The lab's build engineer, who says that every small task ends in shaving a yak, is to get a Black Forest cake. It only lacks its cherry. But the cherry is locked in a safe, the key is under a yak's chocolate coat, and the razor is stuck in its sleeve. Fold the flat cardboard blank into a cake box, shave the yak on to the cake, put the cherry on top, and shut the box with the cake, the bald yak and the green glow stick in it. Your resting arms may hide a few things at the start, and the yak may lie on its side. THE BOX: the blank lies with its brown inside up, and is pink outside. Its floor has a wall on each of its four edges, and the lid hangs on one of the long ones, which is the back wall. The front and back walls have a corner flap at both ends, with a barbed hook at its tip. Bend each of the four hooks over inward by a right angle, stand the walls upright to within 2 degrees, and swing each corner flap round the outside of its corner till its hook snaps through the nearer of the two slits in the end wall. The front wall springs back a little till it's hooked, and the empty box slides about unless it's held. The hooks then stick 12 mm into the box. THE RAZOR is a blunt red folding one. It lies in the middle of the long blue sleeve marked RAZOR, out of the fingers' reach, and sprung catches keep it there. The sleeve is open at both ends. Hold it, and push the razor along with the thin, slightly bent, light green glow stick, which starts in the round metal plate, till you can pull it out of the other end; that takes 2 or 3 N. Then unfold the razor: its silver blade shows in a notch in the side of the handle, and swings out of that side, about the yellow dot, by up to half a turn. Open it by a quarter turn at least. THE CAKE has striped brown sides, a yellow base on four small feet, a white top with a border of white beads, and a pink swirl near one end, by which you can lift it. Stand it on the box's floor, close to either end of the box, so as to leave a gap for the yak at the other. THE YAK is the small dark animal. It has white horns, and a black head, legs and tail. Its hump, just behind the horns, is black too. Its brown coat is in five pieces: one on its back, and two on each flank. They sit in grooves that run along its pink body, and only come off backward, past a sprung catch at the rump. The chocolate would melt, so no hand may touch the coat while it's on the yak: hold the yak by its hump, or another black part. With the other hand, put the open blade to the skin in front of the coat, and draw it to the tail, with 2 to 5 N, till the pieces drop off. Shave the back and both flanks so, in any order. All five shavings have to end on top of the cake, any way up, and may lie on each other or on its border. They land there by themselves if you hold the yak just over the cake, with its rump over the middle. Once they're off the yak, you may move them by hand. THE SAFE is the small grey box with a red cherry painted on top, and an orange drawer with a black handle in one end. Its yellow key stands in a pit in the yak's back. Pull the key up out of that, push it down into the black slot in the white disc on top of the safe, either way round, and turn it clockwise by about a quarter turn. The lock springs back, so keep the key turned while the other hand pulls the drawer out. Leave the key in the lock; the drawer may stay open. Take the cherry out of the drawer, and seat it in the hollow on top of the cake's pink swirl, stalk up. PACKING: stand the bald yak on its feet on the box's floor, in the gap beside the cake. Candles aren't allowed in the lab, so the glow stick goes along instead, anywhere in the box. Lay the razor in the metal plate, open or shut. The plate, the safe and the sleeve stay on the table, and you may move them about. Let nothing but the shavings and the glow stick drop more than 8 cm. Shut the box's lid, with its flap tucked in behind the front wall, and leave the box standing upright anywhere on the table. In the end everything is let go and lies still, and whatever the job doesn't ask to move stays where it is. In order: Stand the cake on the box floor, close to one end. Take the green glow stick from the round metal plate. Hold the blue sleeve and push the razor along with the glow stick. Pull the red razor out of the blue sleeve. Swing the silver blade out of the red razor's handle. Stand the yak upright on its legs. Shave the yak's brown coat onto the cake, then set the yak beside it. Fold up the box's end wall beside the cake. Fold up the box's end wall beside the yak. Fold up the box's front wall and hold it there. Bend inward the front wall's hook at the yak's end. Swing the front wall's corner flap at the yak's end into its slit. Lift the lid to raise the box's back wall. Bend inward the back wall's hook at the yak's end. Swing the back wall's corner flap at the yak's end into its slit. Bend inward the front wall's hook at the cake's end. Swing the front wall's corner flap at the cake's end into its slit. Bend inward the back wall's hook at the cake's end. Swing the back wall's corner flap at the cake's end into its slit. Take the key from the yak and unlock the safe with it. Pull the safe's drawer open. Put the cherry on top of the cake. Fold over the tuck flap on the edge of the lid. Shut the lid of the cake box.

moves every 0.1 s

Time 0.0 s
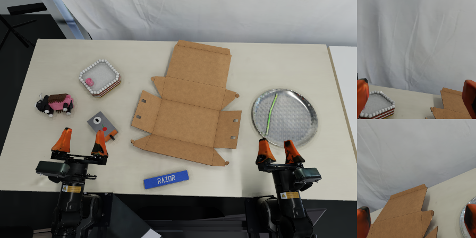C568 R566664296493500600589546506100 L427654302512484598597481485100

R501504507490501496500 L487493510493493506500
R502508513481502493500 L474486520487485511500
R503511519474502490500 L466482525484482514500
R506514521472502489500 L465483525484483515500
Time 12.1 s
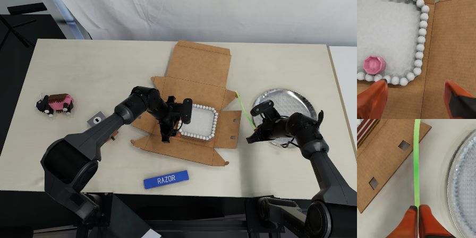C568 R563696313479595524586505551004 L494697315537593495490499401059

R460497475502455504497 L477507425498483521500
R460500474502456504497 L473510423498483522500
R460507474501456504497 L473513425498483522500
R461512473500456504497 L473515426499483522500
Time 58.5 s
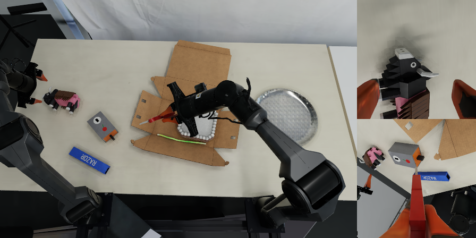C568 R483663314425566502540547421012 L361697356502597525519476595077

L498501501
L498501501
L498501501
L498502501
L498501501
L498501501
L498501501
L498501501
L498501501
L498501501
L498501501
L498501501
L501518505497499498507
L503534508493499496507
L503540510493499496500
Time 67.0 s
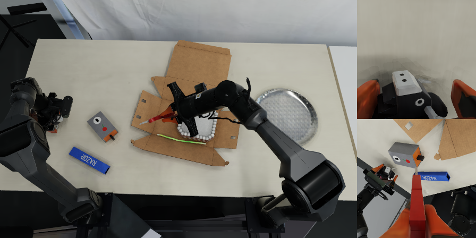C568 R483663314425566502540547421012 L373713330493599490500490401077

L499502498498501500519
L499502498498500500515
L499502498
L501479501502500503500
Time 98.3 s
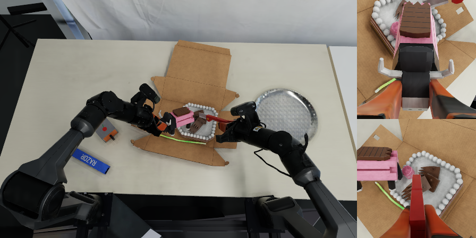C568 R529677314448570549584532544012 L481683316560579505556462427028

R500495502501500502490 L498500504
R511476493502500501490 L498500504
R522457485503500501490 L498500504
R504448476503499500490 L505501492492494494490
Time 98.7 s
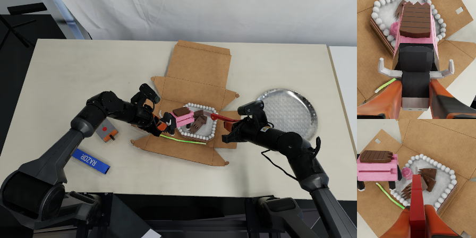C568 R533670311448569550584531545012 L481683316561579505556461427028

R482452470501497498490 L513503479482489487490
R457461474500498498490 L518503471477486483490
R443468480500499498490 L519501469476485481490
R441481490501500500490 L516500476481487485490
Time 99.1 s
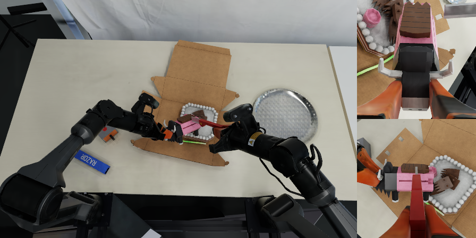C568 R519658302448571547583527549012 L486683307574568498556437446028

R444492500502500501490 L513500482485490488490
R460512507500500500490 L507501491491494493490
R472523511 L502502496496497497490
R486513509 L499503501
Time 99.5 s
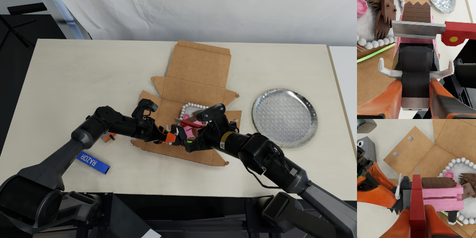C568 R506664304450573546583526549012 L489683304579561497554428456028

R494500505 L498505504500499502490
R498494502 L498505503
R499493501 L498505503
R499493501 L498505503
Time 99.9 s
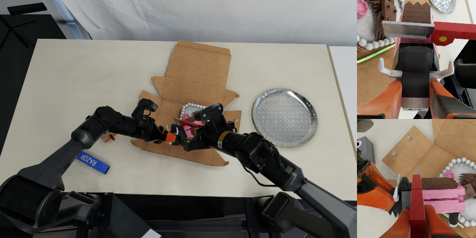C568 R506665305450573546583526548012 L489683304579561498554428456028

R499493501 L498505502
R499493501 L498505502
R498493501 L498505502
R499494500 L498505502
R499495500 L498505502
R499495500 L498504501
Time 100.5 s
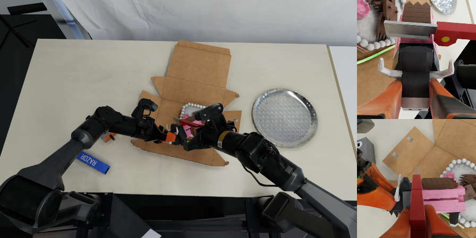C568 R506664305450573546583526549012 L489683305579562498555429456028

R499495500 L498504501
R499495500 L499503501
R499495500 L499502501
R499495501 L499502501
R499495501 L499502501
R499495501 L499502501
R499495500 L499502501
R499495500 L499502501
R500496500
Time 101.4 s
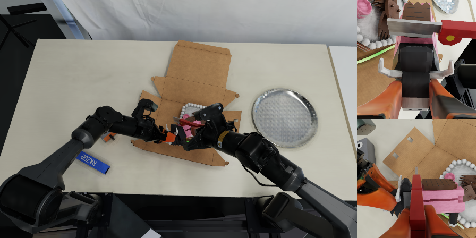C568 R506664305450573546583526549012 L489684305578562498556429457028

R500496500
R500496500
R500497500
R500497500
R500497500
R500496500
R500496500
R499497500
R499497500
R501499495502500502490
R504501490504500503490
R504503489503500503490
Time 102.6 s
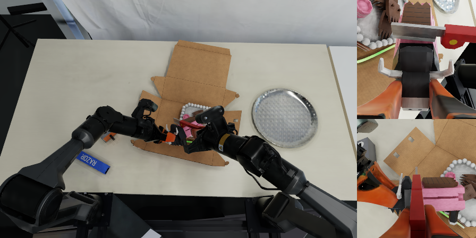C568 R506665303449572548583526549012 L488684305578562498556429457028

R504504491
R502502495
R501500498
R507502504
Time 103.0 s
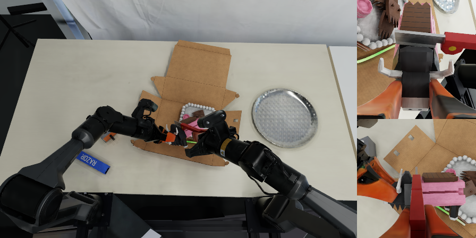C568 R507666302449571548583526549012 L488684305578563498556429457028

R514504509
R519506513
R520506513
R521509512499501500490
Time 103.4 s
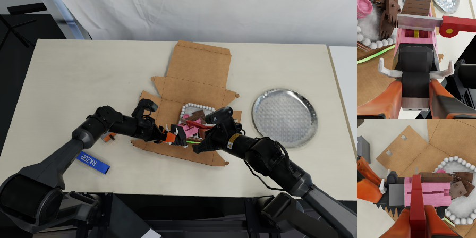C568 R513668305448571548583527550012 L488684305578563498556429457028

R520511511
R521515510497500499490
R520518509495499499490
R519517509496499499490
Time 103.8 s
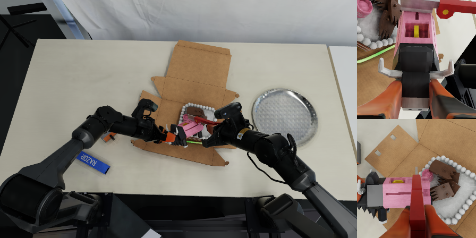C568 R519671310449571548583527549012 L488684305578563498556429457028

R519517509496499500490
R520516508497499500490
R519515508497498500490
R518514508497498500490
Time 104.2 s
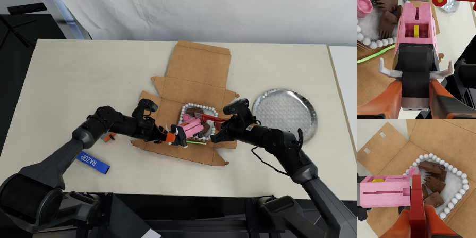C568 R526675314449572546583527549012 L488684305578563498556429457028

R517511509
R511507506
R505503502499500501490
R501500500
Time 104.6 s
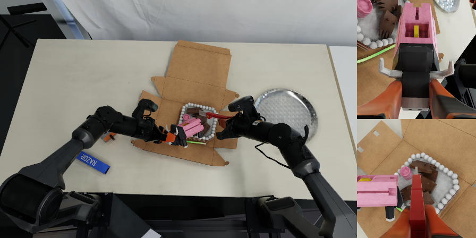C568 R530676316449572546582527550012 L488684305578563498556429457028

R501499500500501501490
R512479505502503500490
R523459510504506499490
R542475527505517496490 L511485519513494499490
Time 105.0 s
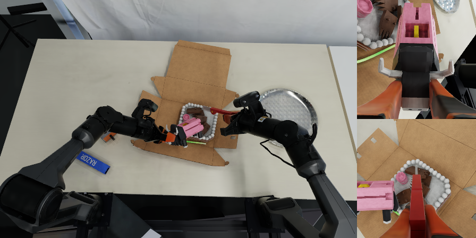C568 R534670319452572550585524547012 L489684305578563498556430456028

R556503540504526493490 L521471537525488499490
R565520544506531492490 L525467546531483500490
R569522543508532492490 L523468546530480500490
R572518537511531492490 L512487535525477504490
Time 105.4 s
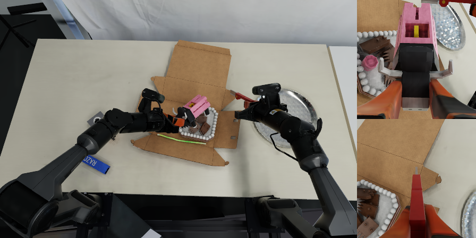C568 R554674332478571567597513519012 L496676318575559530565445447028

R573515533514530492490 L503502527521475507490
R584518524517532491490 L491523519517474513490
R594522516519534490490 L482538514515474518490
R582522504517528490490 L470548505513476523490
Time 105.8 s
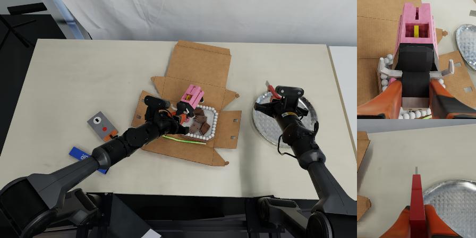C568 R582682339512559580599501484012 L495683324555559560584466457028

R566519496514522491490 L461555499512478526490
R549529485513516496490 L459550495511483526490
R541541476513513500490 L462542494510487524490
R523544475509507505490 L477522497507493515490
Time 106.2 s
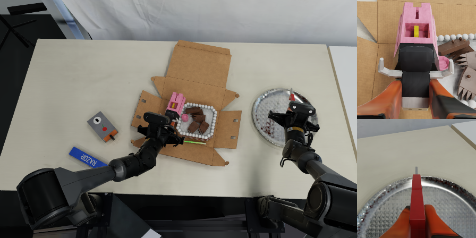C568 R599694333531548582594499466012 L485698323527561575595494470028

R506539479506503508490 L486513499503496508490
R501519490504501506490 L494507499500498503490
R502504497503501503490 L498503499500500500490
R503497500
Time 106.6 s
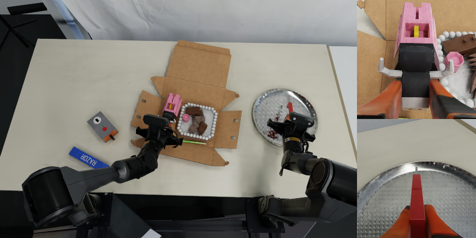C568 R599701330529547583593506465012 L483699322523561576596497473028

R503498499
R503498499
R503498499
R503498500
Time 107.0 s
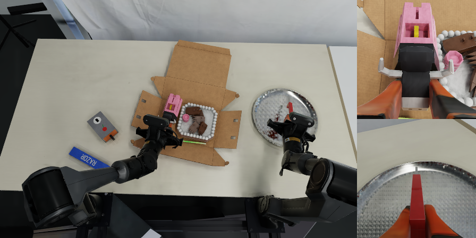C568 R599701330529547583593506465012 L483700322524561575596497472028

R503498500
R502498500
R502498500
R502498500
R502498500
R502498500
R502498500
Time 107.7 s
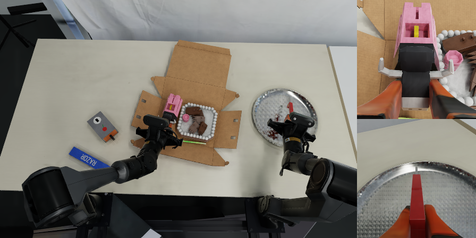C568 R600701330529547583593506464012 L483700322524561576596497472028

R502499500
R501499500
hold
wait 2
R500509498 L498512499501499502490
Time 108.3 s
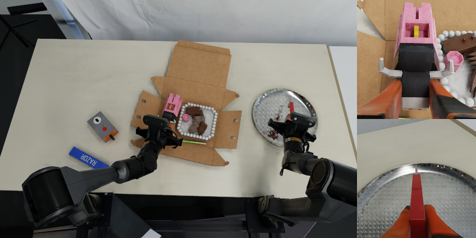C568 R600701330529546584593506464012 L483700322524561576596497472028

R501518496 L496524499501499504490
R501521495499501500490 L497529499501499503490
R501520495 L500528499
R501513497 L502517500
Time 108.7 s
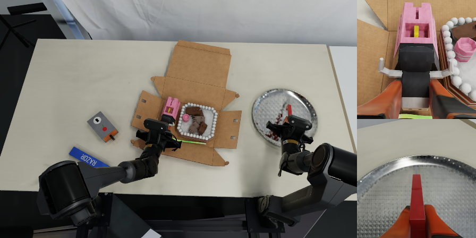C568 R600706330529546584593507464012 L481708322521560577596500473028

R500506499 L502507500
R500502499500500499519 L502502500500500500517
R500501499500500499519 L502501500499500500517
R500501499500500500514 L502486488498502497513
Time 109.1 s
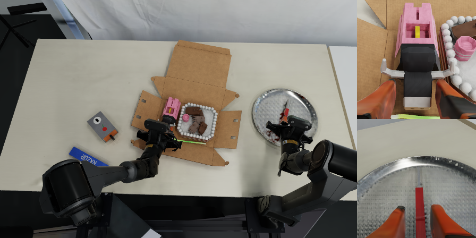C568 R600706330530545584593507464029 L482707322522560577596499473043

R499503499 L502471475497502494500
R495486489497500500500 L517452493497504485500
R492469479496500501500 L531442517497505478500
R502471476489505500500 L533441539496508477500
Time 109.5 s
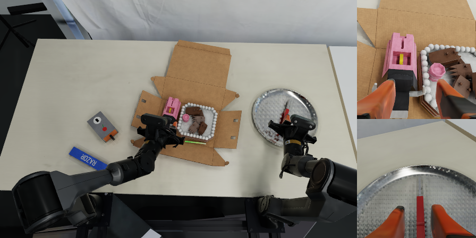C568 R600698328531544584593506463030 L488691324534555576594482471043

R514484477482511500500 L527442548495510480500
R504507482475508507500 L507462555491513486487
R487522487473503514500 L493478559487515491487
R455537487469494526500 L471507549482516497493
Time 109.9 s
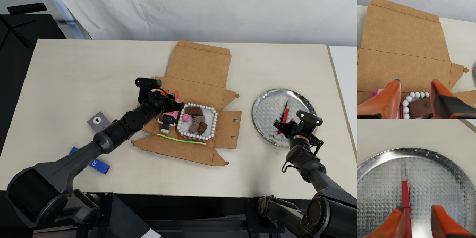C568 R601699322533566568589503454030 L488676345550554568586462466031

R432544485467489534500 L457528535477517501500
R436535485473488530500 L447544513473515502500
R449525485479489522500 L444551498470513502500
R449514487484488521500 L444554482467510500500
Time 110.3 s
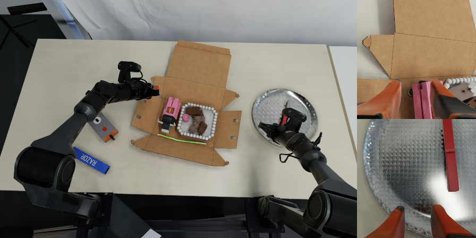C568 R583708319503587549590519461030 L469689353555571544583456467031

R440508489486486524500 L445554473466507498500
R430498494491483528500 L454547469468505497500
R426491498495481531500 L462539468472504496500
R434485501499483528500 L480522478482503497500
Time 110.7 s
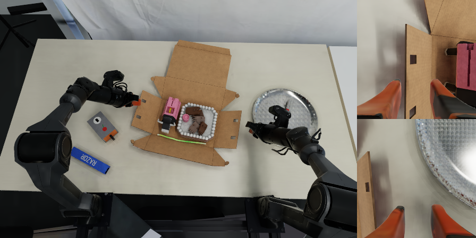C568 R564708318471587541586542472030 L452704345556581518583447480031

R442483503501485525500 L494510487491503497500
R464489500501491515500 L502501494496502497500
R482495497501495508500 L506498496498502497500
R491498496500497503500 L506499496498502497500
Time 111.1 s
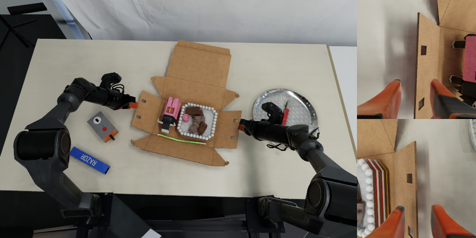C568 R555705320456581540582554480030 L450705344556582515583447482031

R493499495499497502500 L506499496498502497500
R492500495499497503500 L505499496498502497500
R493500495499498503500 L506499496498502497500
R493500494499497502500 L506499496498502497500
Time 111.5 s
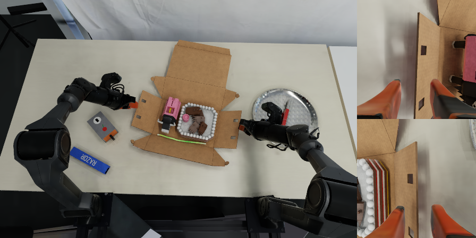C568 R555704320456580540582554481030 L450705344556582515583447482031

R492500494498497503500 L506499496498502497500
R492500494498498503500 L505499496498502497500
R492500494498498503500 L505499496498502497500
R492500494498497503500 L505499497499501497500
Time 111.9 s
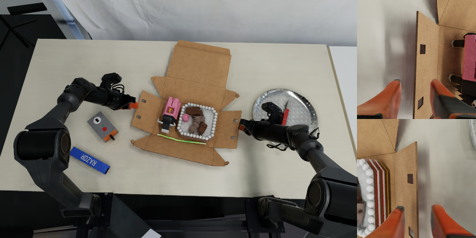C568 R555704320456580540581554480030 L450705343556581514582446482031

R492500494498497502500 L505499497
R492500494499497502500 L505499497
R493500495499497503500 L504499497
R493500495499497502500 L504500497
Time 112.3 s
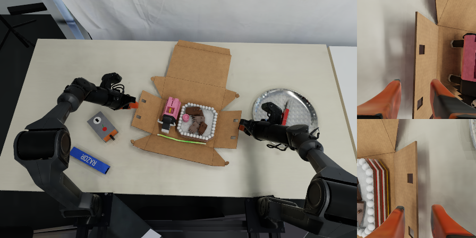C568 R555704320456580540582554480030 L451705344557581515582446481031

R493500495499497502500 L504500497
R493500495498498503500 L504500497
R493500495498498503500 L504500497
R492500495498498503500 L504500497
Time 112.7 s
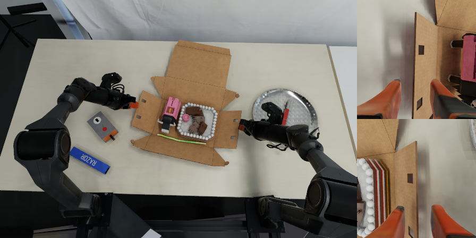C568 R555704320456580540582554480030 L451705344557581515582446481031

R492500495499498503500 L504500497
R492500495499497503500 L503500497
R493500495499497502500 L502501497
R493500494498497502500 L501501498
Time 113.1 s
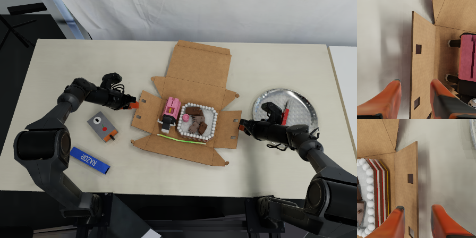C568 R555704320456580540582554481030 L451705343558580514581445481031

R492500494498498503500 L501501498
R493500495498498503500 L501501498
R493500495499497503500
R492500495499497503500
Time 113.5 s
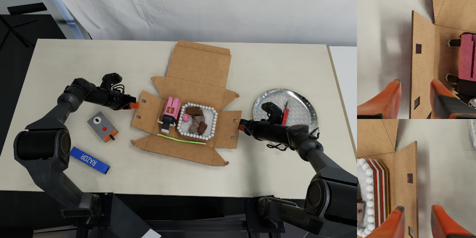C568 R555704320456580540582554481030 L451705343558580514581445481031

R492500495499497502500
R492500495498498503500
R485513496497499502500 L508513500
R477525497497499502500 L515526502498500500500
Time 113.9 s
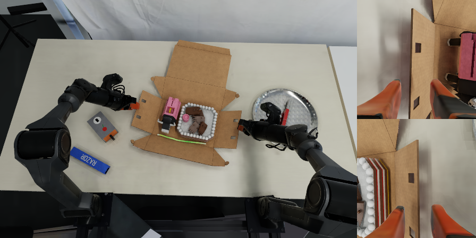C568 R553706320455581539581555480030 L453706343559580513581444482031

R476529499497499501500 L517531504
R480527503 L516528506
R481504508501499499500 L514506507503499504500
R479483511503498497500 L514486506505500507500
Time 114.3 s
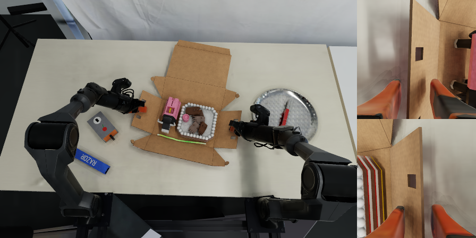C568 R548712322457582539582553479030 L459713343558581511581445482031

R475472510502498494500 L518474505507499510500
R472470508501499491500 L521467507508499513500
R466473502497498488500 L527468504509499516500
R462476497494498486500 L531468501509499517500
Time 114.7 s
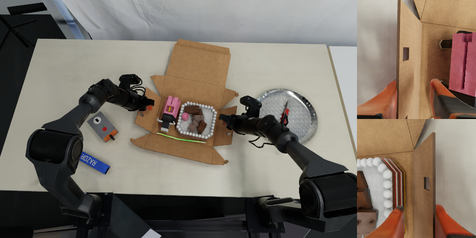C568 R540705325468587538589542480030 L465707343544588516589459479031

R463484497492499481500 L533474495507500520500
R466491496490500477500 L533478491505500521500
R472496498492501475490 L530487492505500523489
R475496501494501476490 L528493494505499523489
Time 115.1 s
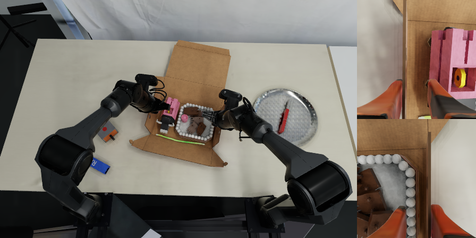C568 R531702325492596528596515477024 L472703339519596518596485476024

R477497501497501482494 L527495498505498517494
R476497502499501489500 L528495500506498510500
R480496502500500497500 L523492502505499502500
R483495502 L520491503505500498500
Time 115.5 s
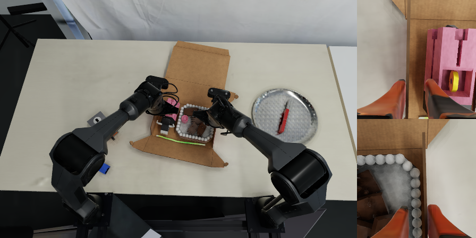C568 R528703326508597524597498475021 L475704337503598520597502478021

R485494501502499503500 L519491503505501495500
R485494501503498504500 L519490504505501495500
R500494499503497503500 L503490509506502497500
R516494497504496501500 L487489513508503498500
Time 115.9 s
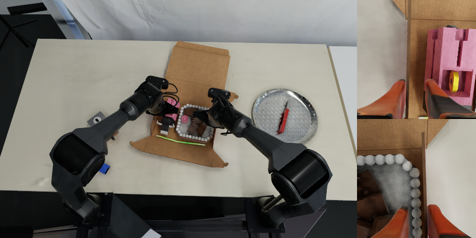C568 R529702325507597525597499476021 L475704337503598521597502478021

R511473492504492498509 L488491512508502498500
R504453487503489495510 L491494509507501498500
R495462473502477488505 L498495507505500498480
R491479459502466482500 L501495506504500499480
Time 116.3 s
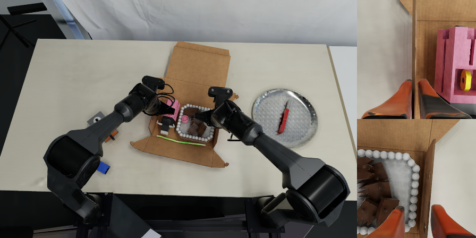C568 R528690321506595531600496492029 L472704338504597523597501477005

R484494456505458480500 L502494507503500499494
R481500458508455481500 L503495506503500499500
R480504460509455481500 L503495506503500499500
R479507461509455482500 L503495505
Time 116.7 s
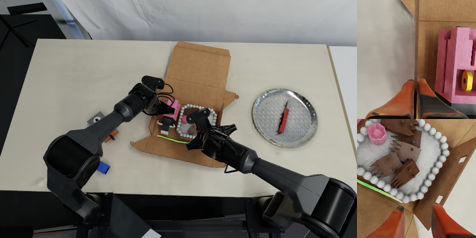C568 R520690308506591542588476540029 L472704338505597523597501477003

R479512460509456481500 L503495506
R480516460509456481500 L503495506
R481525460508456480500 L503495506
R482532460508456479500 L503495506
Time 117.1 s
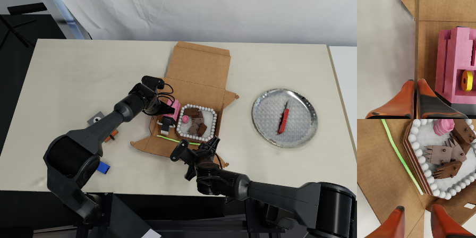C568 R511696294499586551552457574029 L472704338505597523597501477003

R485532466507463482500 L502495506
R489529472506470485500 L502495506
R496515489504484492500 L503495506
R501503503503494496500 L503496506
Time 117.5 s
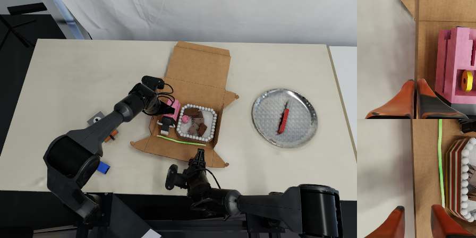C568 R506704286493584554521449583029 L472704338505597523597501477003

R505499507502499497500 L503496506
R506500505502500497500 L503495506
R505500503 L503495506
R505500503 L502496506
